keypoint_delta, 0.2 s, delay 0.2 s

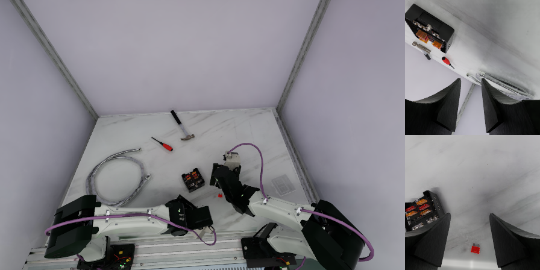R 71 758 374, -12 50 86, 98 19 2, 64. L -111 759 255, -3 83 56, -60 43 -67, 35. Camera 842, -1 78 62, 100 1 0

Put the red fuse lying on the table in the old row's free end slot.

R593474516550548497562560413 L607502534508509482547537433
